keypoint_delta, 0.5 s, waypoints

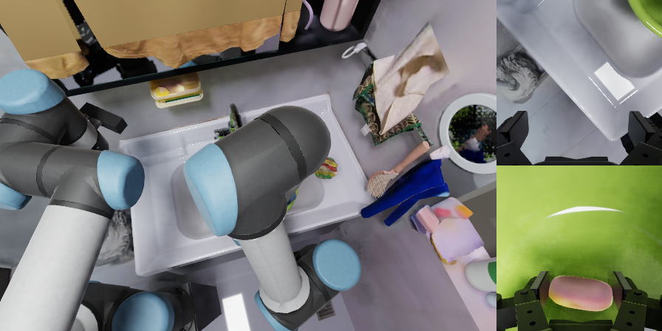R -7 905 377, 30 81 51, 84 2 -53, 53. L -325 582 259, -2 100 -1, 90 1 -43, 85. Camera 1011, 0 90 43, 100 0 0

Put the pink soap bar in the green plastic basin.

R507512495539501477470499518
